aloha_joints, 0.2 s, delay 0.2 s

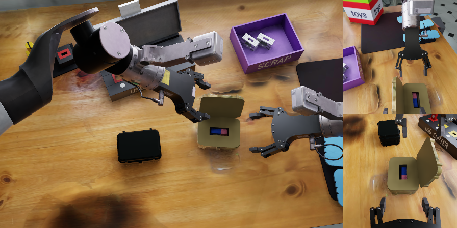R joints 63 68 -101 -88 52 -15 46, 367 -183 41, 10 83 -55, 99 -12 -1, 70. L joints -76 30 92 -83 -48 25 -46, 419 -65 113, -8 -69 -72, -99 12 0, 61. Camera 125 14 812, 36 -2 -93, -5 -100 0
[-1.332, 0.519, 1.600, -1.454, -0.830, 0.430, -0.798, 0.86, 1.101, 1.194, -1.757, -1.535, 0.899, -0.267, 0.807, 0.99]

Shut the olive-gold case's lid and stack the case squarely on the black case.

[-1.334, 0.519, 1.599, -1.454, -0.831, 0.430, -0.798, 0.85, 1.096, 1.178, -1.758, -1.535, 0.895, -0.260, 0.788, 1.00]
